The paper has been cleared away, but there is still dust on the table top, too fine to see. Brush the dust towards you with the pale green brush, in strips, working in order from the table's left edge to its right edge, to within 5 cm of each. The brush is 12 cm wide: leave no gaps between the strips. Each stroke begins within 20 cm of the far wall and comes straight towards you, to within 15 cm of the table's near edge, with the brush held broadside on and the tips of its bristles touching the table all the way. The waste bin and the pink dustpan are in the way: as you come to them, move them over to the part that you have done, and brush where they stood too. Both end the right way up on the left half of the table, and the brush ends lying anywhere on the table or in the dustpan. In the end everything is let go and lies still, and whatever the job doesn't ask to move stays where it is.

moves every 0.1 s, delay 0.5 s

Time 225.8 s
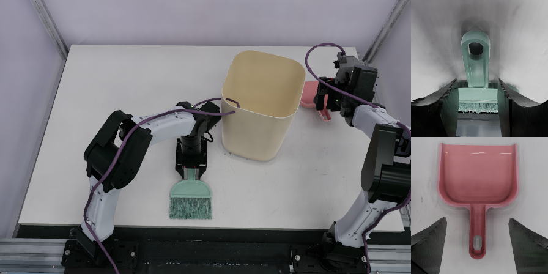C560 R593716411495559581600501505073 L484739353498600492600502497045

L500494503
L500489504
L499477505
L497467504
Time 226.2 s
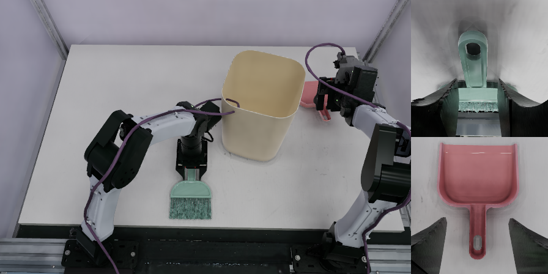C560 R593716411495559581600501505073 L484739353499600491600501497045

L495452502501501501500
L493440499502501500500
L489423495511504496500
L485408493520506492500
L482397493528508489500
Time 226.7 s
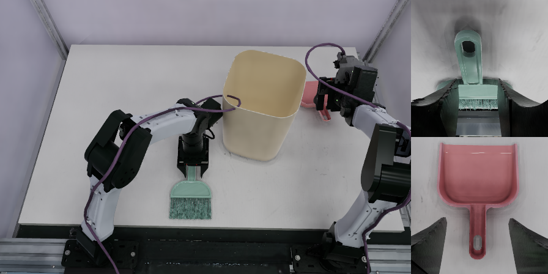C560 R593716411495559581600501505073 L485736355500600492600500497045

L480395493532508489500
L479402493532507491506
L480408494531506492506
L485408499534505491507
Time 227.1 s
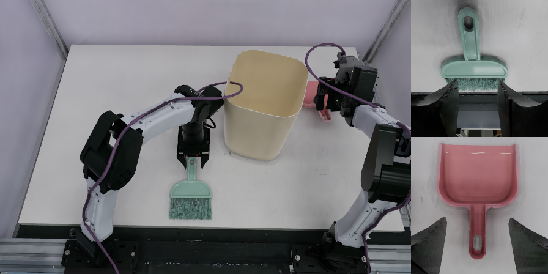C560 R593716411495559581600501505073 L486722356502600495600498496045

L487407503536504490500
L499412520539503490505
L510418536540502491500
L528443559535500496506
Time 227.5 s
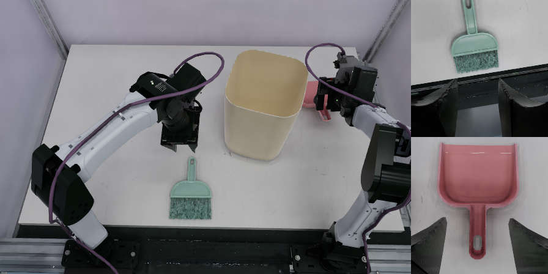C560 R593716411495559581600501505073 L482690355518595524598485487048

L542464575529499500500
L553487584524498503505
L556501586521498504500
L553502580521498503500
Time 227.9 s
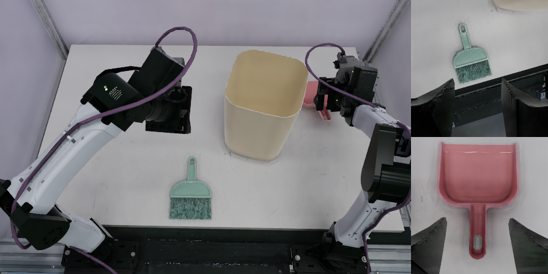C560 R593716410495559581600501505073 L480664356531580552595479476055

L552493577522498500500
L545485567522498498500
L539483558520498498500
L527483541516498498500
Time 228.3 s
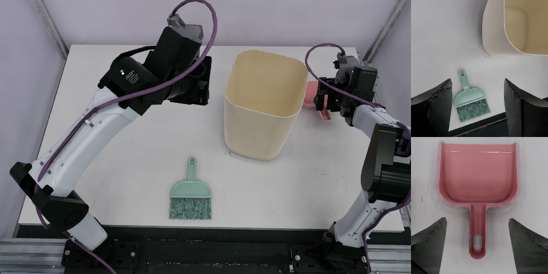C560 R593717410495559581600501505073 L492658375532567567594486470061

L520481530514498498500
L511481517511498498500
L506479510509498497500
L504480506508498497500
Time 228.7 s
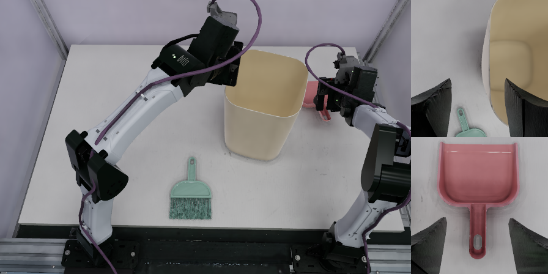C560 R593717410495559581600501505073 L508664397529560575595494469061

L504482505507498497500
L503485505506498497500
L504485504506498497500
L504487504505499497500
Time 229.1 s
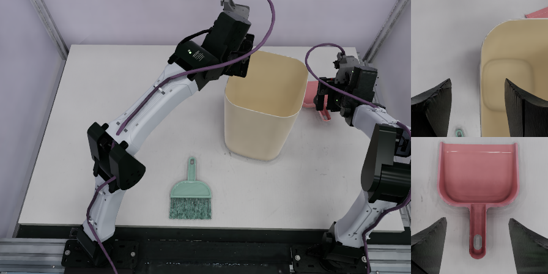C560 R593717410495559581600501505073 L513665405528555579595497468061

L503490503504499498500
L501493502503500499500
L500497501
hold
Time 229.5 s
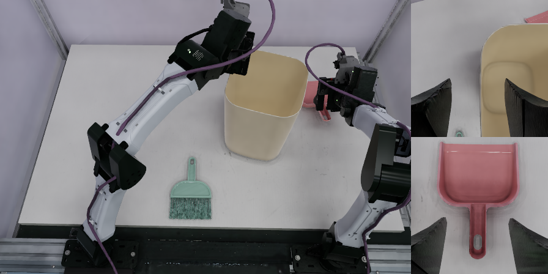C560 R593717410495559581600501505073 L513663405528553580595497469061

L499501499
L499502498
L499502498
L499502498
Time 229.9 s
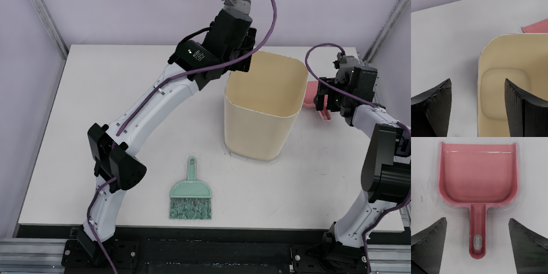C560 R593717410495559581600501505073 L514660406528549582595496469061

L499502498
L499502498
L499502499
hold
L499498499
L499498499
L501504500
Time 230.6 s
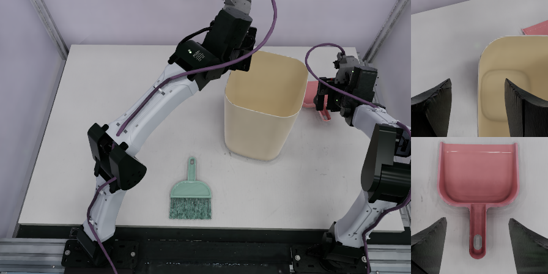C560 R593717410495559581600501505073 L515660407528549583595497469061

L503509502
L504518504
L506520505501501498500
L505520505502501497500
L504514504504501495500
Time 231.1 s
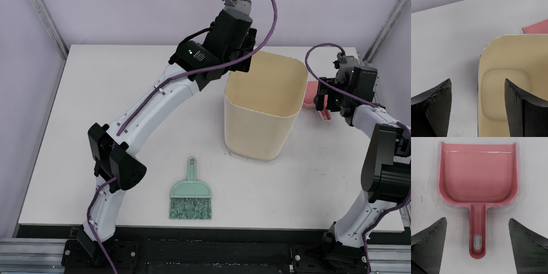C560 R593717410495559581600501505073 L514661407528549582595497469061

L504504503506501494500
L505496503506501493500
L505492503505501494500
L504494503503501496500
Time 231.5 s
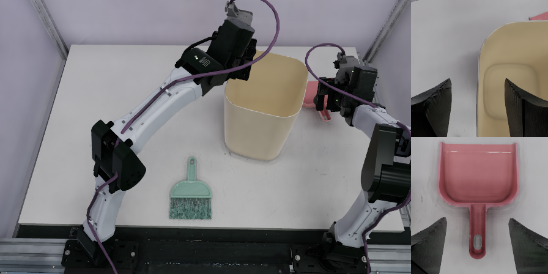C560 R593717410495559581600501505073 L515672407526554580595500469061

L502495501502501497500
L501496500
L501496499
L500496499500501499460
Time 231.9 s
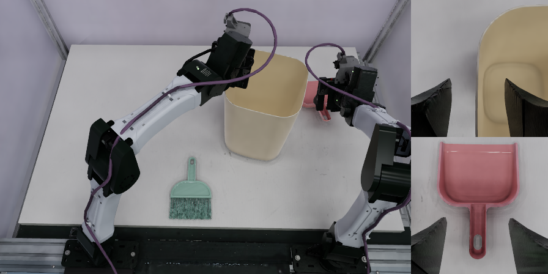C560 R593717410495559581600501505073 L515678407527552581595499469061

L500496499500501499460
L499497499500500499460
L499498498500500500477
L500498498500500500481
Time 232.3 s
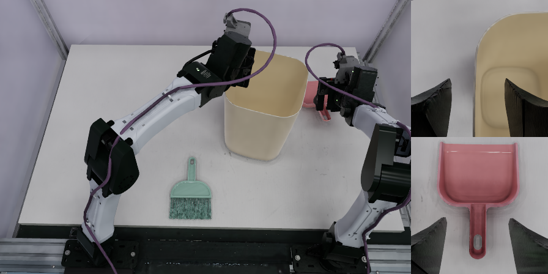C560 R593717410495559581600501505073 L516677408528550582595497469061

L499498499500500500494
L499497501
L499498501
L499498500
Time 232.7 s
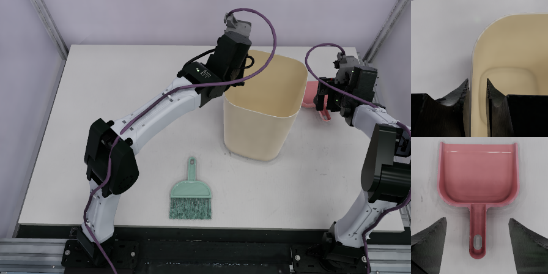C560 R593717410495559581600501505073 L516677408530549582595497468013

L499494500
L499490500
L499481500
L500472501
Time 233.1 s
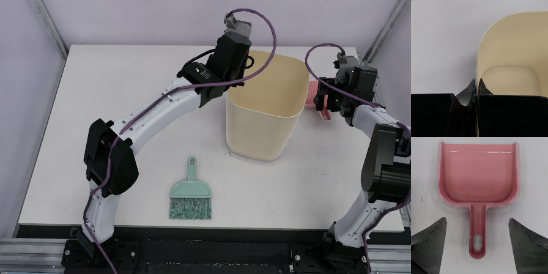C560 R593717410495559581600501505073 L517677407530550581594497467004

L501470503
L505472506503499496497
L507485508503499496497
L508496508501499497497
L509500509501499497497
L510498510502499496497
